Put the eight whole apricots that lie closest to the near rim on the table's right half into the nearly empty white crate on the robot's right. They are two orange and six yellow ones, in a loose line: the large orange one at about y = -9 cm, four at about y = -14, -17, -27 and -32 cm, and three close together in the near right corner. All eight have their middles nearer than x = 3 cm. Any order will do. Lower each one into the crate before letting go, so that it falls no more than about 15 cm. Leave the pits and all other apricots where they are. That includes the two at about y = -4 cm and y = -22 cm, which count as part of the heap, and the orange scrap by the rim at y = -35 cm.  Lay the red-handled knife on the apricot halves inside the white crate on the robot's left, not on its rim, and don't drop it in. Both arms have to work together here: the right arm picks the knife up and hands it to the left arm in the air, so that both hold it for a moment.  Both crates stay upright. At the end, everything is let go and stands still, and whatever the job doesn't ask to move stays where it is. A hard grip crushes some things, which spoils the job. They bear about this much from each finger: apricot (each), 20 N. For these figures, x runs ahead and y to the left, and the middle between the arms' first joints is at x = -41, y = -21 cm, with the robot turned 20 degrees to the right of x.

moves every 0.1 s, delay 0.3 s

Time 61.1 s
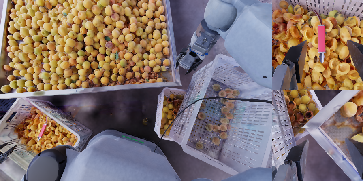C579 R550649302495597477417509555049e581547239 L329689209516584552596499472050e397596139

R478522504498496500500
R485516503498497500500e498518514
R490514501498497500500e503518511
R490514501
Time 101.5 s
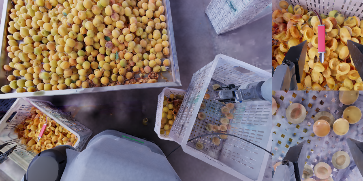C579 R612676279489599510477488597053e623569188 L329689209516584552596499472050e397596139

R483441504506483498500
R477444505506482498500
R472447506506482498500
R463455506506482497500
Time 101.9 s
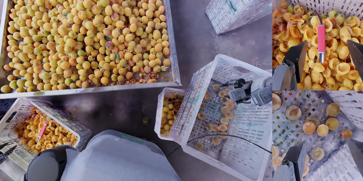C579 R606653280489598514453482586053e621564182 L329689209516584552596499472050e397596139

R455463506506483497500
R456478504504485498500e488479506
R462488504503487498500e489482508
R465497503502489498500
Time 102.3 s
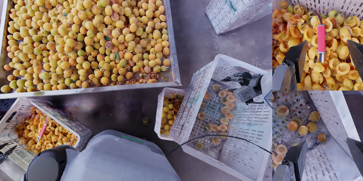C579 R591634283487597519432478570053e618559181 L329689209516584552596499472050e397596139

R463501504503489498500
R464505502503489498500
R464507502503489499500
R465509502502489499500
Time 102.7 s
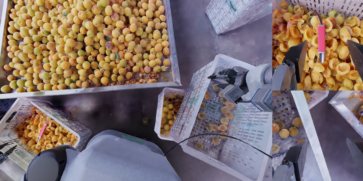C579 R576631285486597521421477557053e614553184 L329689209516584552596499472050e397596139

R465510502502489498500e500503518
R465510502502489498500e501505520
R463510501502488499500
R464510502503488499500
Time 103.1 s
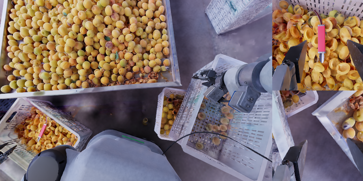C579 R562635287485596523413476543053e613551190 L329689209516584552596499472050e397596139

R465510502503489499500
R465510502502489499500
R465510502502489498500
R465510502503489498500e494502526
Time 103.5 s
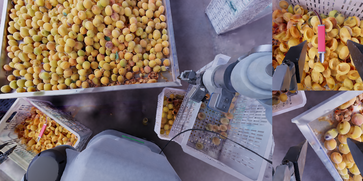C579 R547639289483595525407476527053e612551198 L329689209516584552596499472050e397596139

R465510501503489499500e494505526
R464510501502489499500
R464510502502489499500
R464509503502489499500
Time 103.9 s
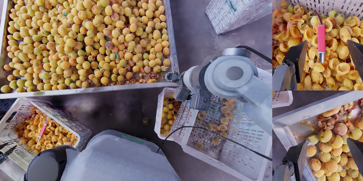C579 R534642290481595526403477512053e608550208 L329689209516584552596499472050e397596139

R465510502502489499500
R466509503503490499500e486503528
R466509504503490499500e486505528
R464509503503489499500
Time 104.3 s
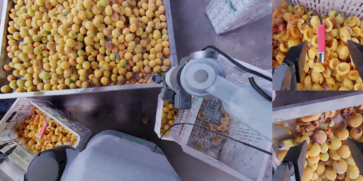C579 R519647292478594526402479495053e603550218 L329689209516584552596499472050e397596139

R465508504503489499500
R466509504503490499500
R466510504502490499500
R466512503502489499500
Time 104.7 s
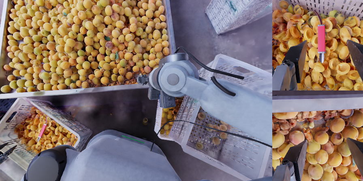C579 R505650293476593527404482479053e596551229 L329689209516584552596499472050e397596139

R466514504503489499500
R471517504503490499500
R477517503502492499500
R483514503501494499500
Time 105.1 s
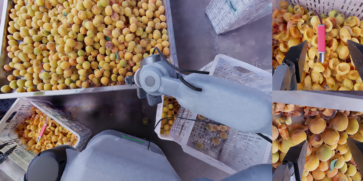C579 R492656295474593527408485464053e588552239 L329689209516584552596499472050e397596139

R487512503501495500500e495516515
R491511502501496500500e499517512
R493511500500497500500
R495505500
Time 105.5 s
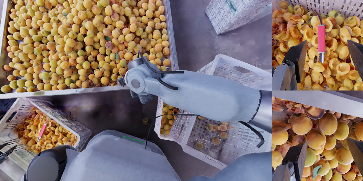C579 R484662297472592527412487454053e582556246 L329689209516584552596499472050e397596139

R497505501500498500500
R498506501501498500500
R498507500500498499500
R498506499
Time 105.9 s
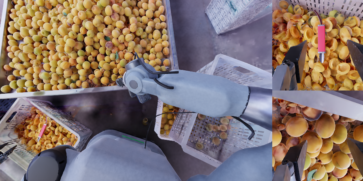C579 R482665297471592527414487451053e582560249 L329689209516584552596499472050e397596139

R498505501501498500500e502510505
R499506501e504511504
R499505499500499500500
R499502499
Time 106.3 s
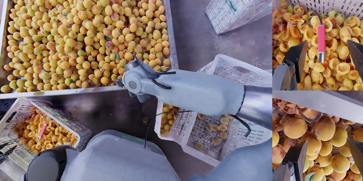C579 R482667298471592527415489449053e582562250 L329689209516584552596499472050e397596139

hold
hold
hold
R494512503499499500500
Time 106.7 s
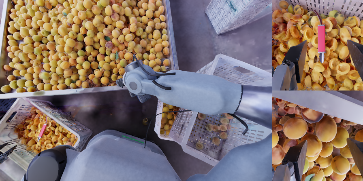C579 R482668297471592527415489448053e582565252 L329689209516584552596499472050e397596139

R489524506499498500500
R491527507
R493523507
R495517506e497520510
R496514504e500520508
R497507502500500500495
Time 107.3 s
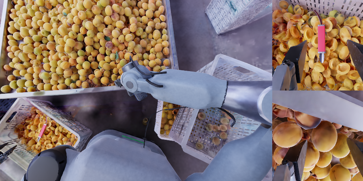C579 R478678300471592526416489446053e579570256 L329689209516584552596499472050e397596139

R499502502500500500495
R499499502500500500492
R499499501500501500492
R499499501500501500492
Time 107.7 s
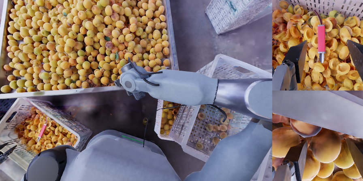C579 R477682300471592526416489446049e578575259 L329689209516584552596499472050e397596139

R500499501501500500492
R500499501500500500492
R500500500500500500492
R500500500500500500492
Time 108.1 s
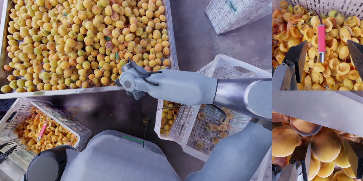C579 R477681301471592526416489447039e578575259 L329689209516584552596499472050e397596139

R500500500500500500495
R500500500500500500495
R500491500500500500506
R500481500
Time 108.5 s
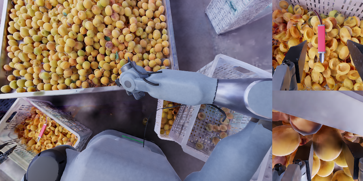C579 R477681301471592526416489447036e578574259 L329689209516584552596499472050e397596139

R503467501
R505458501e512481486
R508452501e514478482
R510451500
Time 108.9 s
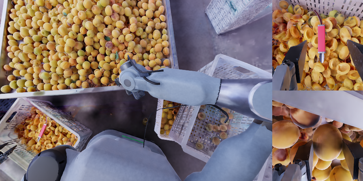C579 R478675300471592525416488447036e579570256 L329689209516584552596499472050e397596139

R507471501
R501491502
hold
hold
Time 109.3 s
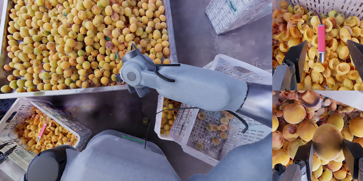C579 R481657301471592526416489447036e583563251 L329689209516584552596499472050e397596139

R515498498499504501500
R529495497497509501500
R537492498497511501500
R535491497498510501500
R535492497498510501500
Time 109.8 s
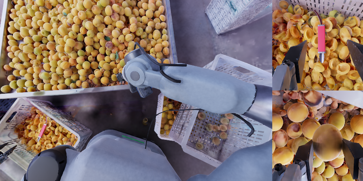C579 R487657300472592526413487453036e587562247 L329689209516584552596499472050e397596139

R534493497497510501500
R535493498497510501500e518491475
R536492498498510501500e517491474
R536492497498511500500
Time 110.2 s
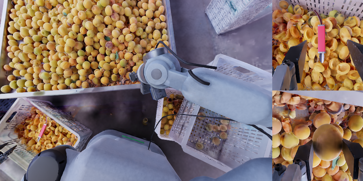C579 R501653298474593526407483467036e597560237 L329689209516584552596499472050e397596139

R535493497497511500500
R534492498497510501500
R536492498498510501500
R536492498498510501500
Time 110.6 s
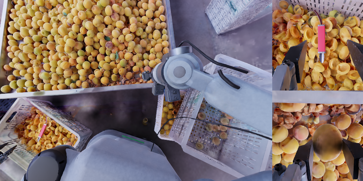C579 R515650297477594526403481482036e604557227 L329689209516584552596499472050e397596139

R535492497497510501500
R535492498497511501500
R535491499498511501500
R535491499498511501500e515510478
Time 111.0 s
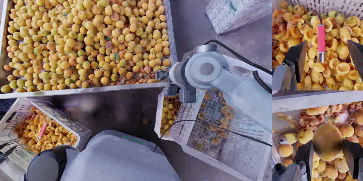C579 R530647295479595525402479497036e610558217 L329689209516584552596499472050e397596139

R536491499497511502500e515512480
R535491499497510502500
R536491500498511501500
R535491499498511501500
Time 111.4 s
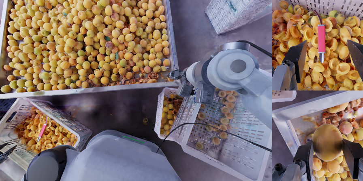C579 R544644294481595524403478514036e615560207 L329689209516584552596499472050e397596139

R535492499498511501500
R536492499498511501500
R536491499497511502500
R536491500497511502500
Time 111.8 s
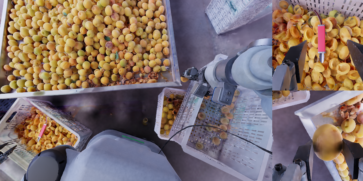C579 R558641292484596523407477529036e619563200 L329689209516584552596499472050e397596139

R537492500498511501500
R537494499498511501500
R537495499498511501500
R537499499497511501500
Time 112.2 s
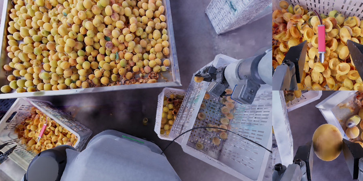C579 R573638291485597521413477544036e621565194 L329689209516584552596499472050e397596139

R536502498497511502500
R536508498498511502500
R535512499498512501500e500499492
R532518498497511501500e499497495
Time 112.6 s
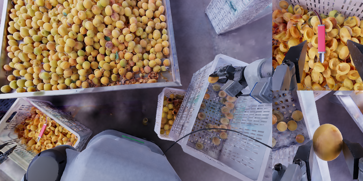C579 R587637289487597519421478557036e622567189 L329689209516584552596499472050e397596139

R530520498497511501500
R526525498497511501500
R523529498497511501500
R519531498497511502500
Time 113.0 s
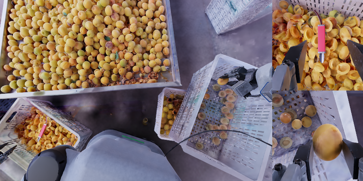C579 R600644289488598517431479570036e623568187 L329689209516584552596499472050e397596139

R517532498497511502500e500501504
R514534498496511501500e499500507
R513535497496511500500
R510535498497510501500
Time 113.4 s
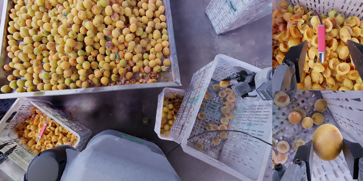C579 R608656288488598515444481580036e624571188 L329689209516584552596499472050e397596139

R510535498497510501500
R507522499498506501500
R506518499498505501500
R506519501498507501500
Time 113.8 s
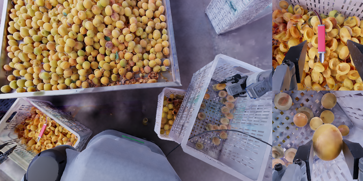C579 R612670287489599513457484589036e624573191 L329689209516584552596499472050e397596139

R506521498498507500500
R505514499499504500500
R503511499499502500500
R504511500499503500500
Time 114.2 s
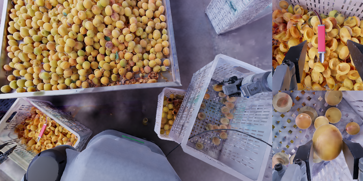C579 R615678287489599511465486593036e625574193 L329689209516584552596499472050e397596139

R503510500499503500500
R503508500499503500500
R503507500
R503506500499502500500
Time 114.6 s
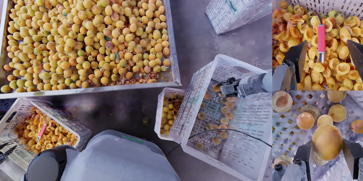C579 R616682287489599510468487594036e625575195 L329689209516584552596499472050e397596139

R502504500
R501504500500501500520
R501506500500500500520
R501506500500500500514
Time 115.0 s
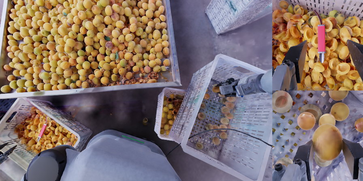C579 R616684287489599509471488595036e625576196 L329689209516584552596499472050e397596139

R501504499
hold
hold
hold
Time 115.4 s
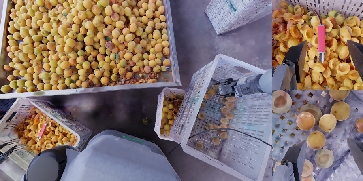C579 R616685287489599510471488595055e625576196 L329689209516584552596499472050e397596139

hold
R493477501501497501500
R486454501502494502500
R482440506504492502500
